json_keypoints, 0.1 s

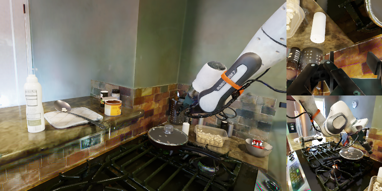R 584 -330 181, 49 -36 -79, 59 81 -1, 59. Camera 225 481 447, 61 -77 -21, -77 -63 8
{"arm": {"points": [525.5, -286.2, 275.8, 561.1, -361.8, 181.1, 607.5, -297.7, 180.5]}}

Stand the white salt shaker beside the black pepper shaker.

{"arm": {"points": [488.7, -341.2, 239.4, 531.4, -419.0, 149.6, 575.9, -353.8, 149.0]}}
